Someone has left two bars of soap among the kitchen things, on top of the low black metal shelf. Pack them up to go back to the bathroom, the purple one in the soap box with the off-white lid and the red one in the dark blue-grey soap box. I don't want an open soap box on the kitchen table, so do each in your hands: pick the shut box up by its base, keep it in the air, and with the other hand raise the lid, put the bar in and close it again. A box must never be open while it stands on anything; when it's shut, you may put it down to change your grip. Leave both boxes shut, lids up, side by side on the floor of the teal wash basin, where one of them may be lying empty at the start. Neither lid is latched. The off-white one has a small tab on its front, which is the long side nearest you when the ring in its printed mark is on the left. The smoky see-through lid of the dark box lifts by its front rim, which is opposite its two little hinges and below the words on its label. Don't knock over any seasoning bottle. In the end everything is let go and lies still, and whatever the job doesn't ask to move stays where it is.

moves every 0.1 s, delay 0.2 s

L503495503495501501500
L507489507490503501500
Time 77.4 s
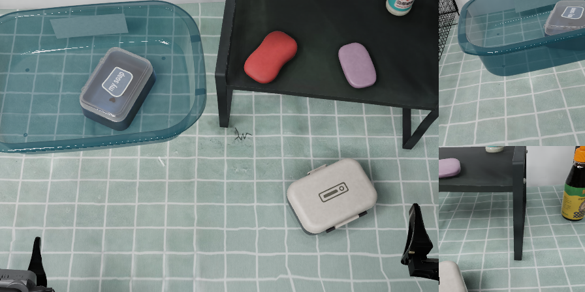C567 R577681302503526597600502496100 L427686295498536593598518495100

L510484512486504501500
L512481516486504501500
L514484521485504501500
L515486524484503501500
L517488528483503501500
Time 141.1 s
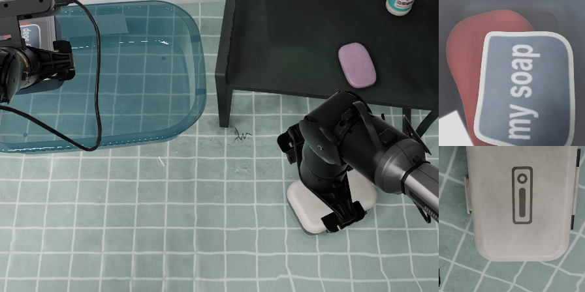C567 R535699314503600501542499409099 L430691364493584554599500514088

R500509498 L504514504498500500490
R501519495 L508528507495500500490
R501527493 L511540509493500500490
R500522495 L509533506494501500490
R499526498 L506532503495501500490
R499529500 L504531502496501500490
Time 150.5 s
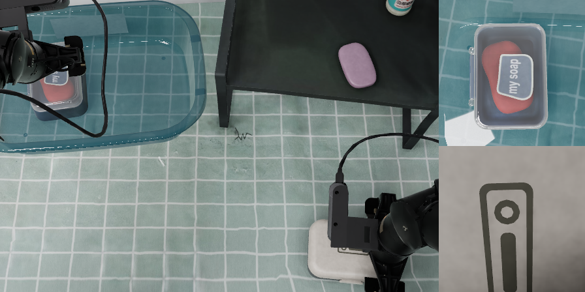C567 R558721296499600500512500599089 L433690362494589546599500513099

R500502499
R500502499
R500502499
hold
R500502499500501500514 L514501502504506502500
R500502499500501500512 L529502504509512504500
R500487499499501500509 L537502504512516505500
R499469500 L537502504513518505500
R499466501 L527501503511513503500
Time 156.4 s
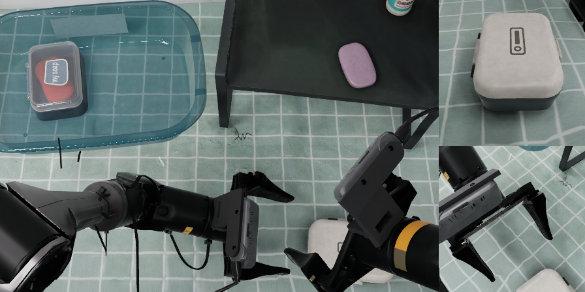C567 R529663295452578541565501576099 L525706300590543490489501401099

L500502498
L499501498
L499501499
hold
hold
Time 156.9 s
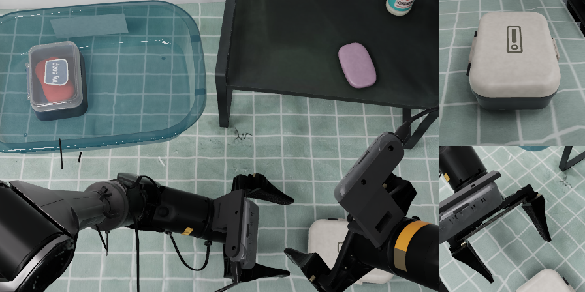C567 R529663295452578541565501576099 L525706300590543489488499401099

L512508497500500499500
L524516494
L531518495501500497500
L525512499502498497500
L520511503502498498500
L517510504502498498500
L516511504
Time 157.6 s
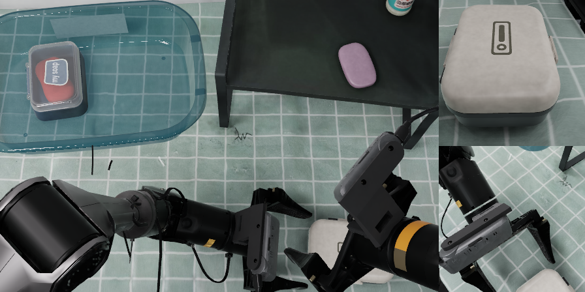C567 R529663295452578541565501576099 L534714296590542487487498401099

L513509504
L512507504
L509504504
L509503504
L509502504
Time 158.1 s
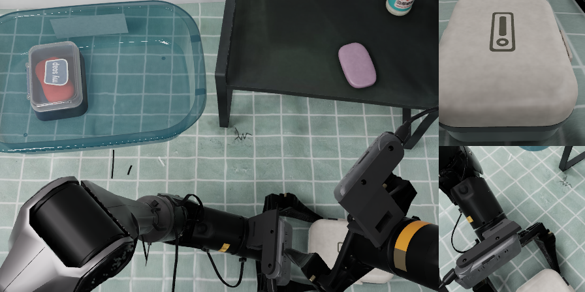C567 R529663295452578541565501576099 L538718296590542488487498401099

L509502504
L509503504
L507502504
L505500504
L504498505
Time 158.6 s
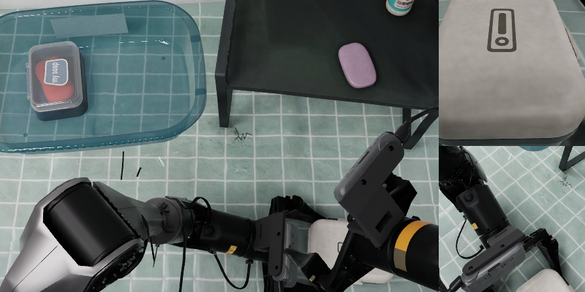C567 R529663295452578541565501576099 L540720295590542488487498401099

L503498505
L503498505
L503499505
L502499504
L501500503
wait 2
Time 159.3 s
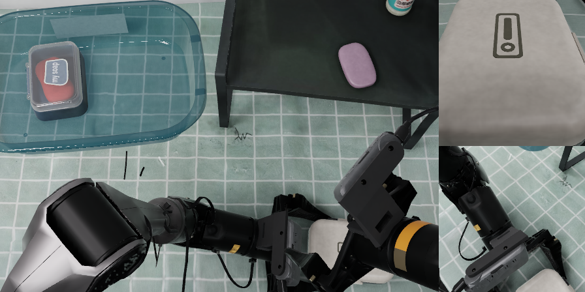C567 R529663295452578541565501576099 L541720296591541489488499401099

hold
hold
hold
hold
L500500500500500500460
L500500500500500500460
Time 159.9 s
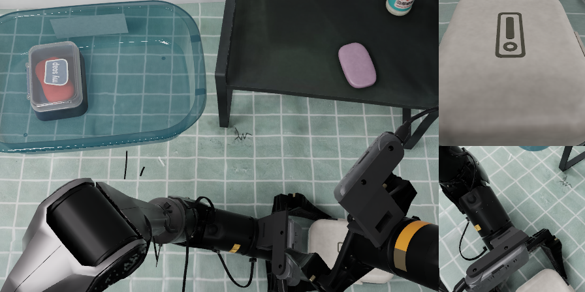C567 R529663295452578541565501576099 L541720297591541489488500401099

L500500500500500500460
L500500500500500500460
L500500500500500500460
L499485500
L498470500
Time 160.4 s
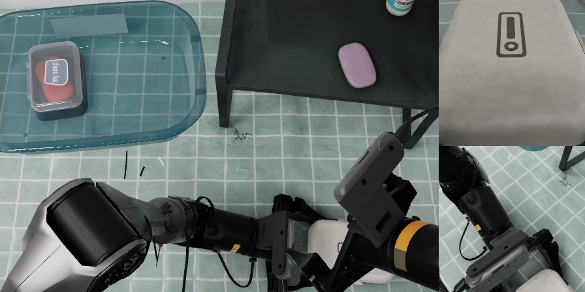C567 R529663295452578541565501576099 L541720297590541489488500401086

L497463499
L484463498500499500490
L471469498499497501490
L465476498499496502490
L463476499499494501490
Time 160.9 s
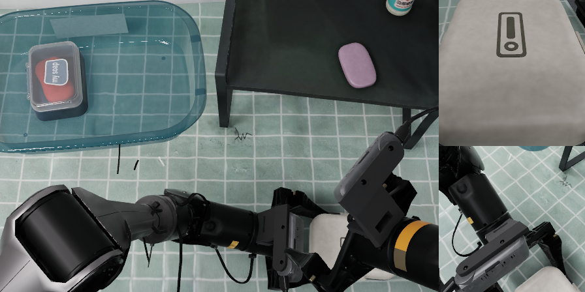C567 R529663295452578541565501576099 L539711297590542490490500401086

L463474498499493501490
L465474497499493500490
R500502496502497503500 L466472497500492499490
R499503493504494505500 L465471496500491499490
R499505492505493506500 L469474496500491499490
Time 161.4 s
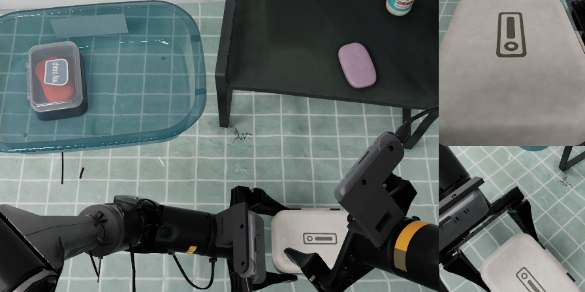C567 R529663295452577541565501576099 L523701296589545499500498400086

R498506492506493507500 L469473497500490498490
R498507493507493508500 L467472497500488497490
R498505494506494507500 L472476497500490497490
R497507495505494507500 L474479497500490497490
R497508496505495506500 L477481498500491496490
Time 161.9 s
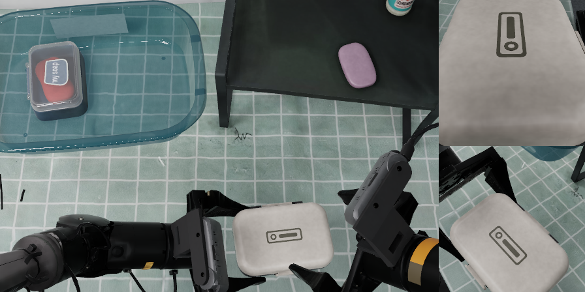C567 R529665291441570541557500582099 L511691293589544512513500401086

R497510496505496506500 L478483498500491496490
R497507497504497505500 L483485498499493497490
R497508499503498504500 L490490499499495498490
R497509500502499503500 L495494500499497498490
R498510500502500503500 L497497499
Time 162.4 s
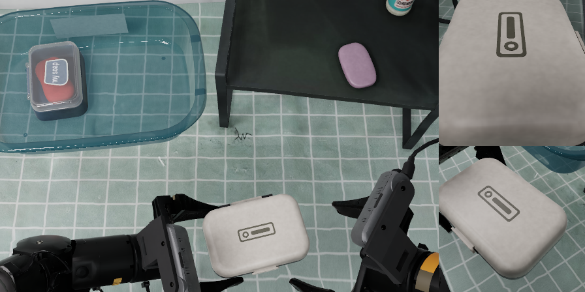C567 R528668289434564540551499586099 L503685293589541521523500403086

R499509501502500503500 L497497499
R498509500502499503500 L498496499
R498509500502499503500 L498496499
R499509501502500503500 L499496500
R499506502 L500497500
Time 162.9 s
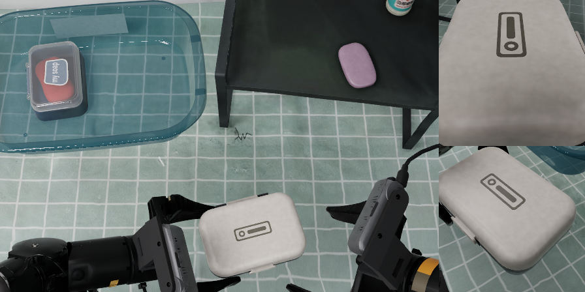C567 R527673288432562539549499587099 L503685292589541521524499403086

R500503502 L500498499
R500501502 L501498499
L501498499
hold
hold
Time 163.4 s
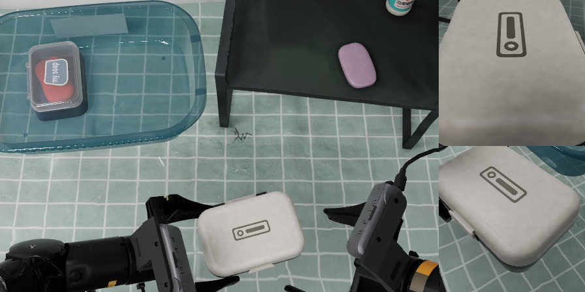C567 R527674288431561540549498587099 L502685292589540522524499403086

hold
hold
hold
hold
hold
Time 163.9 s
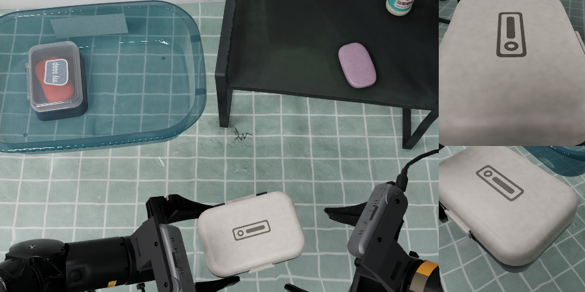C567 R527674289431560541550498587099 L503685292589540522524499403086

R496506505
R492512510
R489518513
R487520514501499500500
R490515516
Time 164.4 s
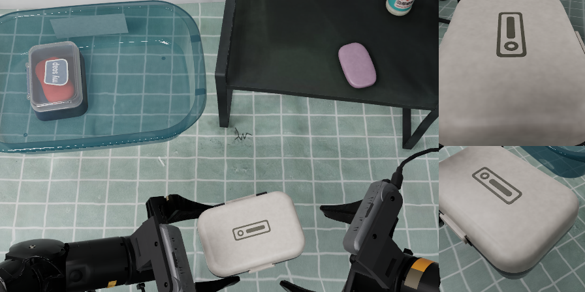C567 R526676290431559541550499586099 L503685292589540522524499403086

R493509517
R497501513
R499497508
R499489506
R498484505
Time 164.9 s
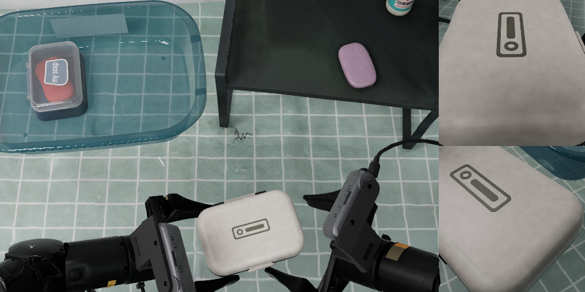C567 R522681295430559540549499587099 L502685293589540522525499403086

R498477507
R498473509
R497470513
R497470515
R496472519
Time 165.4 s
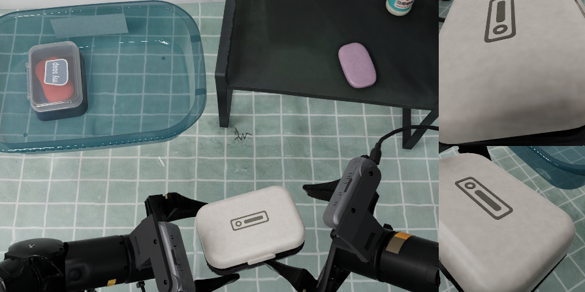C567 R521674297430559541549499587099 L502684293589540523525499403086

R495476522498499498500
R494480526498498498500
R494483529499498498500
R493489532
R492492533
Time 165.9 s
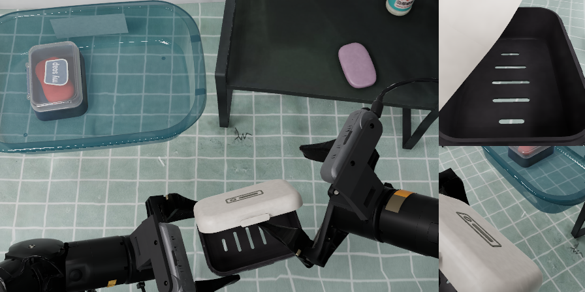C567 R519663307430558541550499587099 L503684293589540522525499403086

R492496531
R493499528
R494501523
R495502519
R501499498
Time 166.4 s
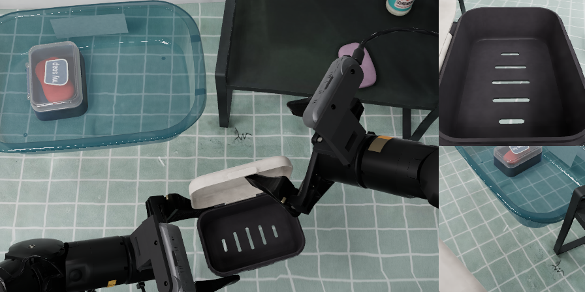C567 R516661320431560541550499587099 L503684293589540522525499403086

R508496478
R508496477
R519484477497500498500
R530471479497501497500
R537473492495509496500
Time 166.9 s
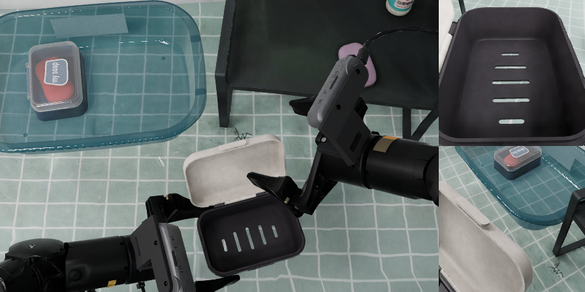C567 R518659317430558541550499586099 L503684293589540522525499403086

R538481506494515495500
R536495521493521494500
R535504529492523494500
R532510533492522494500
R531513538493523495500
